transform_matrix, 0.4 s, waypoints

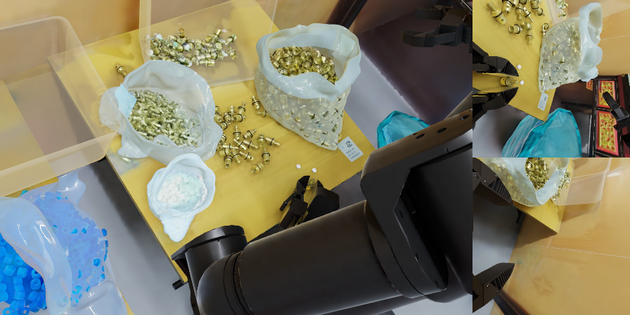R 376 -450 192, 77 29 -56, 36 -93 1, 94. L 176 -53 30, 51 -79 -35, -84 -54 1, 19. Camera 51 522 884, 26 -46 -85, -56 -79 25
right matrix: 0.522 0.359 0.774 0.376 0.210 -0.933 0.291 -0.450 0.827 0.010 -0.563 0.192; gripper: 0.094
left matrix: 0.198 -0.839 0.506 0.176 -0.290 -0.543 -0.788 -0.053 0.936 0.009 -0.351 0.030; gripper: 0.019

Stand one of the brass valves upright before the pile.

left matrix: 0.195 -0.842 0.502 0.173 -0.286 -0.539 -0.792 -0.054 0.938 0.011 -0.346 0.025; gripper: 0.006
